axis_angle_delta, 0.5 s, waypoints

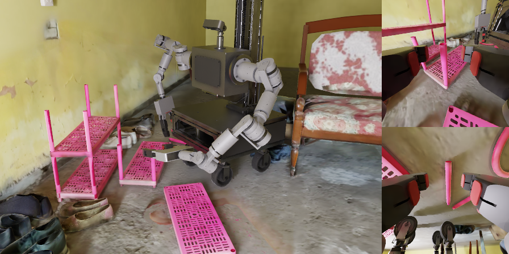R -28 -617 80, -13 24 -96, -93 -37 3, 106. L 424 -43 254, 0 -97 -26, -100 2 -9, 106. Camera 1239 1547 1042, -52 -78 -34, -83 56 0

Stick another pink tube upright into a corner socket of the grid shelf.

right position: -2.8 0.3 -0.7; rotation: 0.57 -0.40 0.71 2.6; gripper: 10.6
left position: -0.1 0.1 -0.4; rotation: 0.82 0.40 -0.42 0.3; gripper: 10.6
